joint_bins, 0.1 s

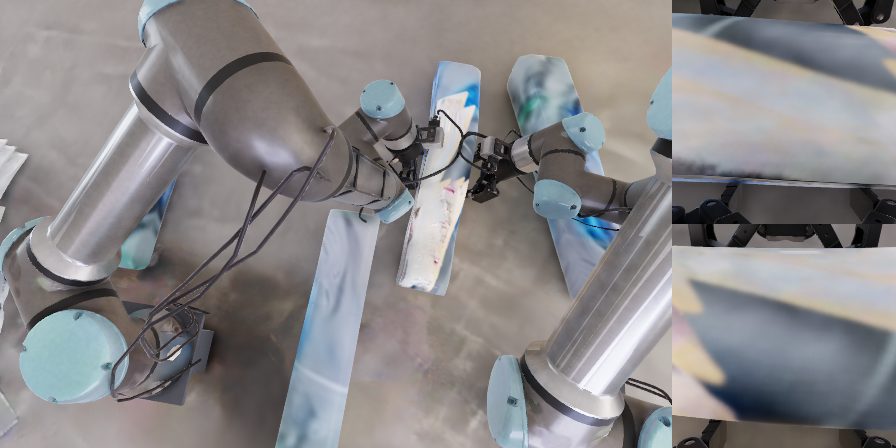R joints 80 -42 122 -165 -64 82, 506 -211 21, 2 45 -89, 100 -5 0, 88. L joints 42 -32 98 -172 -106 -137, 512 -93 21, -1 -40 -92, -100 4 0, 88. Camera 80 34 937, 27 6 -96, 15 -99 -2

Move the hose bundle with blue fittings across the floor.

128 128 128 128 128 128 255 128 128 128 128 128 128 255
